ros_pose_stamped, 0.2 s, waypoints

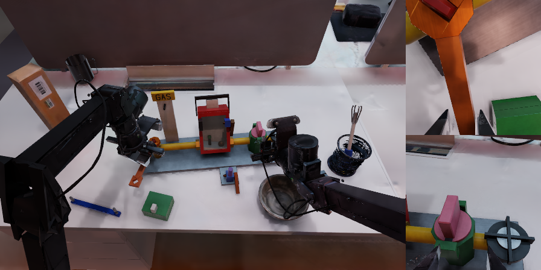R 472 -144 117, 90 23 -38, 25 -97 -1, 35. L 397 217 92, 0 -6 -100, -28 -96 6, 15. Camera 0 1 707, 63 7 -77, 6 -100 -4
right_pose: {position: {x: 0.4717, y: -0.1445, z: 0.1170}, orientation: {x: -0.823, y: -0.103, z: -0.553, w: 0.073}}
right_gripper: {position: 0.0353}
left_pose: {position: {x: 0.3965, y: 0.2172, z: 0.0921}, orientation: {x: 0.989, y: -0.144, z: 0.005, w: 0.030}}
left_gripper: {position: 0.0147}

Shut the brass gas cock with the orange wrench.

right_pose: {position: {x: 0.4826, y: -0.1251, z: 0.1240}, orientation: {x: -0.802, y: -0.106, z: -0.580, w: 0.093}}
right_gripper: {position: 0.0361}
left_pose: {position: {x: 0.4080, y: 0.2456, z: 0.0904}, orientation: {x: 0.961, y: -0.276, z: 0.005, w: -0.002}}
left_gripper: {position: 0.0006}
